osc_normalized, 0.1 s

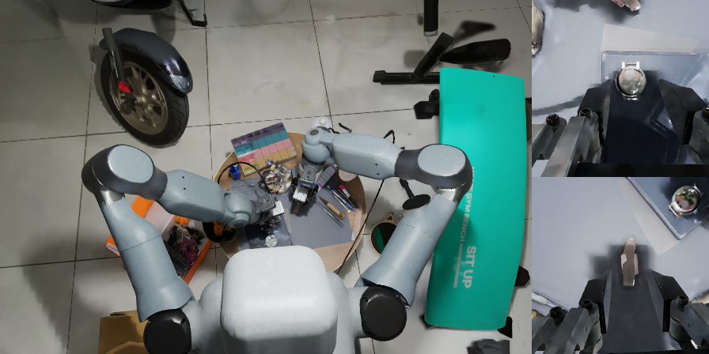R 360 -125 45, -31 15 -94, 41 91 1, 31. L 315 -34 34, 10 -39 -91, -97 -25 0, 40. Camera 27 14 1258, 34 -2 -94, -8 -100 0

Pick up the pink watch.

[0.000, 0.000, 0.000, 0.000, 0.000, 0.000, 0.39, 0.002, -0.002, 0.011, 0.000, 0.000, 0.000, 0.21]
